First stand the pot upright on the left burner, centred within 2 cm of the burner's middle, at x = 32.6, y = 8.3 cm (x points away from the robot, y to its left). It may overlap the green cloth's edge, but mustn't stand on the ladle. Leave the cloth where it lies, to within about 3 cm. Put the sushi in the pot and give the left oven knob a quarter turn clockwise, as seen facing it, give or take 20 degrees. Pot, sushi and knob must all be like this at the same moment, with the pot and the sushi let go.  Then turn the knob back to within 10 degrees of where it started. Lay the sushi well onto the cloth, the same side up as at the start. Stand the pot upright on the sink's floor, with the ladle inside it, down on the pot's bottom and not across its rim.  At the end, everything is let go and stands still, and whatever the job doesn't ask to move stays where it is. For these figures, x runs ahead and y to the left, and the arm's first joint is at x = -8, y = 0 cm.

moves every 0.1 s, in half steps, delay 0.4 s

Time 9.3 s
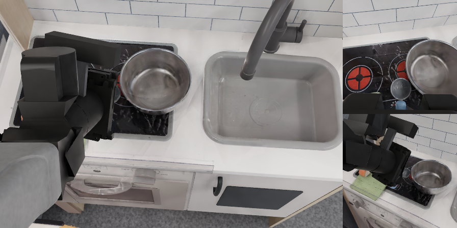C566 R472646314515570570598500479015

R500514487
R499514484
R500516482
R500516482
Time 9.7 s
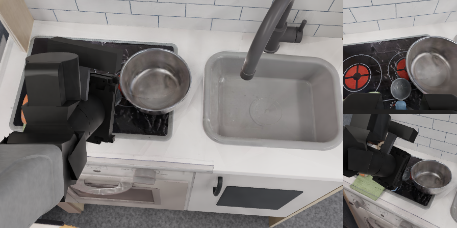C566 R472648314515570570598500479015

R499514484
R500506491
hold
hold
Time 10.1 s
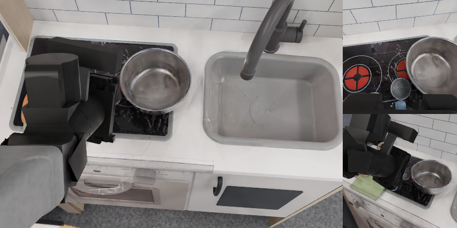C566 R472649313515570569598500479015

hold
hold
hold
R501498498500502500521
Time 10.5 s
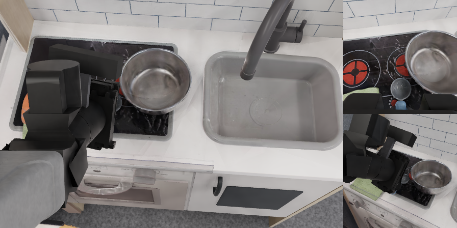C566 R472650312515571569598500479015

R500498500500502500521
R500498500500502500515
hold
hold
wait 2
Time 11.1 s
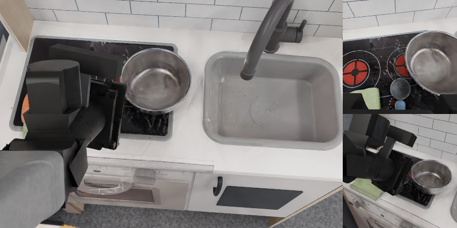C566 R472650312515571569598500479037

R495464482
R492428465
R513406467496496505500
R536406475489492508500
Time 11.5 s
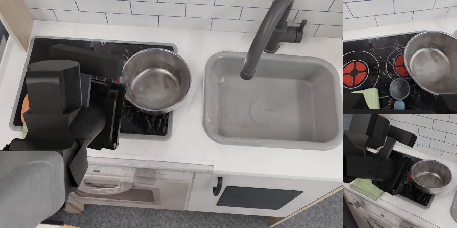C566 R472650312516571569598500478037

R560444495482486511500
R565474504476480513500
R558496509475472515500
R531508505478470514500
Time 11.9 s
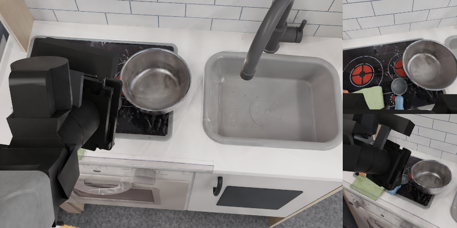C566 R474636310516568572597502477037

R532508513482468516500
R540506519484468515500
R553504529486470516500
R544502523490476513500
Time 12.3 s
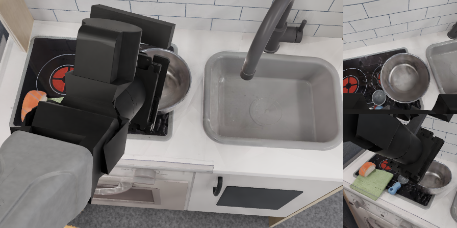C566 R489632312511574566597506477037

R532502517490476513500
R524504515491476514500
R524508515492478512500
R524508511493482510500
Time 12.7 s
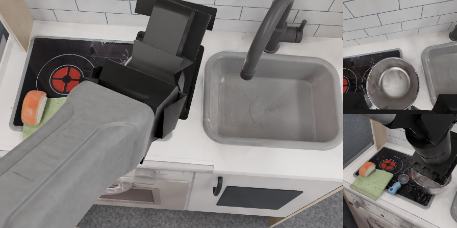C566 R499633316502578563598511483037

R517508506493484510500
R512504508494484508500
R512504508496486509500
R512504508497486507500
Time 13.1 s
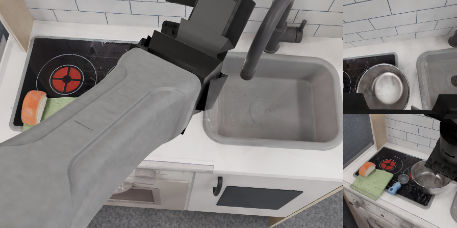C566 R503633319496580560598514488037

R513504506497488507500
R513504506497488507500
R508502506497490507500
R503502504497490505500
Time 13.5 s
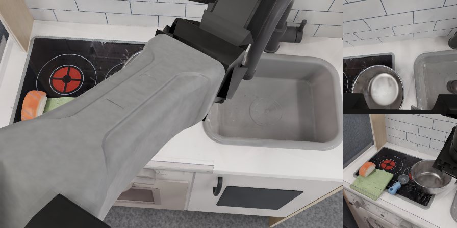C566 R506634320492581559598516491037

R499502502497492505500
R497502501497492505500
R499502502497492505500
R500502504498492504500
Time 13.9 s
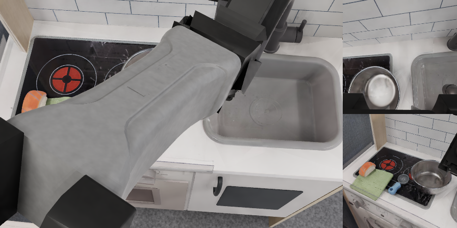C566 R508634321490581558598517492037

R501502503500494504500
hold
hold
hold
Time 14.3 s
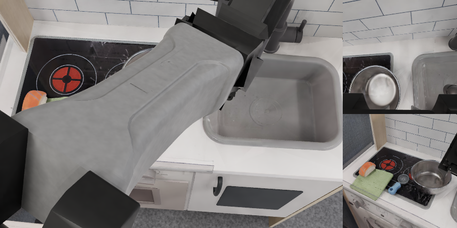C566 R508634321488581557598518494037

hold
hold
hold
hold
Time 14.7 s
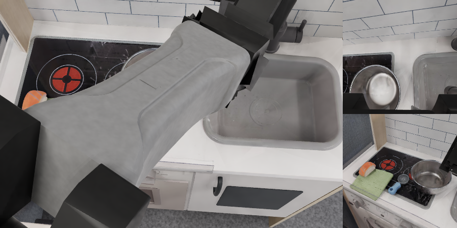C566 R508634320486581557598520496037

R500514515
R497526530
R498524528
R498526532
R499520535505502494500
R502514534507502494500
